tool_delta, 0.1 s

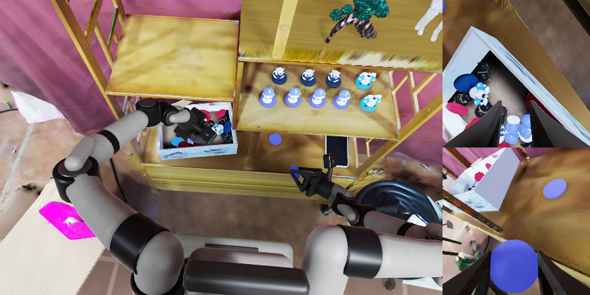R 260 1047 380, -67 37 64, 71 58 41, 43. L -49 1004 485, 42 90 -8, -63 23 -75, 26. Camera 1135, 1 91 41, 100 -1 0

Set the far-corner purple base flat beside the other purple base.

R517528516488492487495 L474486496491489508499
